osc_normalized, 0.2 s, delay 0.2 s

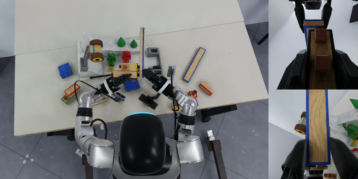R 314 -18 174, 65 75 15, 43 -20 -88, 31. L 308 41 150, 35 -88 31, 41 -15 -90, 31. Camera -32 36 1013, 31 -1 -95, -4 -100 0

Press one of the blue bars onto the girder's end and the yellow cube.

[0.000, -0.004, -0.001, 0.000, 0.000, 0.000, 0.56, -0.003, 0.001, 0.002, 0.000, 0.000, 0.000, 0.57]
